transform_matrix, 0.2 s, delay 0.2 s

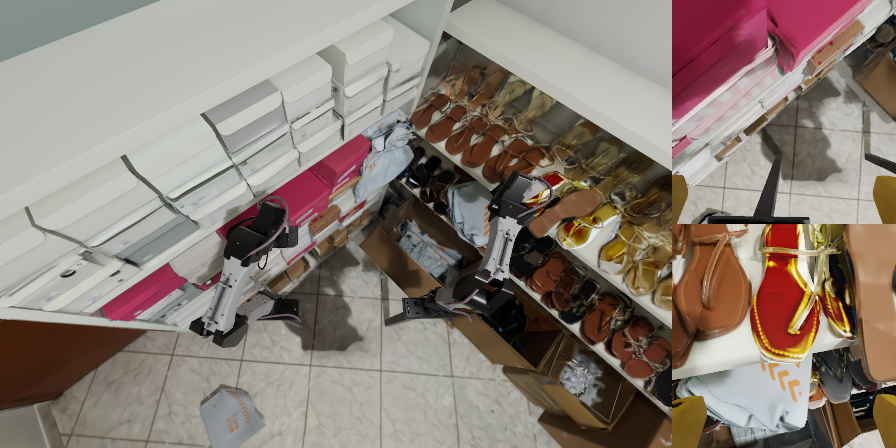R 321 -564 469, 39 -72 -57, -87 -50 3, 85. L 200 253 481, 48 2 -88, 0 -100 -2, 94. Camera -121 64 1276, 41 0 -91, -1 -100 0
right matrix: 0.303 -0.868 0.393 0.321 -0.481 -0.496 -0.723 -0.564 0.823 0.030 -0.568 0.469; gripper: 0.085
left matrix: 0.879 0.001 0.477 0.200 -0.008 -1.000 0.017 0.253 0.477 -0.019 -0.879 0.481; gripper: 0.094

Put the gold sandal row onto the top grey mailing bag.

right matrix: 0.253 -0.891 0.378 0.318 -0.482 -0.455 -0.749 -0.571 0.839 0.008 -0.545 0.476; gripper: 0.084
